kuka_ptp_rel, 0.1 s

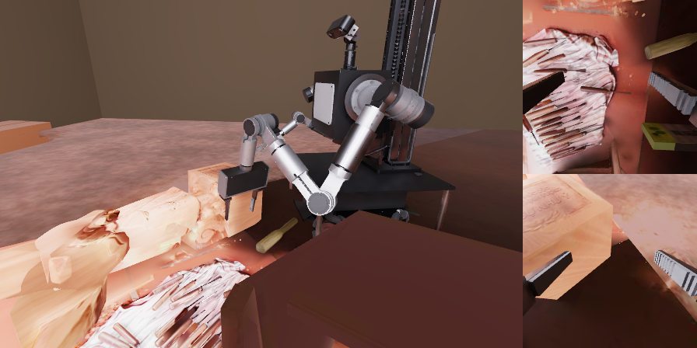R joints 65 -70 -69 -138 28 65 2, 317 -399 294, 79 0 -62, 0 -100 0, 92. L joints -117 -86 125 -112 -28 116 10, 424 228 269, 12 -22 -97, -86 -51 0, 92. Camera 436 1045 702, -10 -93 -34, -99 10 0

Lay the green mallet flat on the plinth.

L: PTP_REL {A1 -0.08, A2 -0.30, A3 2.99, A4 3.39, A5 -2.65, A6 -3.96, A7 5.39}
